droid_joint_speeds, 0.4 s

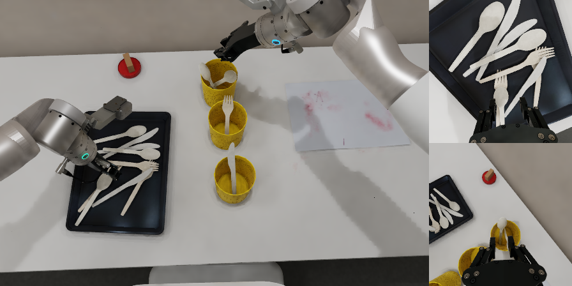R joints 92 27 -88 -67 65 48 32, 609 -38 243, 33 52 -79, 85 -52 2, 22. L joints -83 54 100 -95 -125 68 39, 405 237 62, 2 -4 -100, -48 -88 3, 42. Camera 149 -10 852, 38 -1 -93, -3 -100 0

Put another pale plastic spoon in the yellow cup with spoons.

[-0.27, 0.02, 0.04, 0.30, -0.03, -0.61, 0.11, 0.70, -0.16, -0.05, 0.24, 0.01, -0.07, -0.08, -0.03, 0.41]
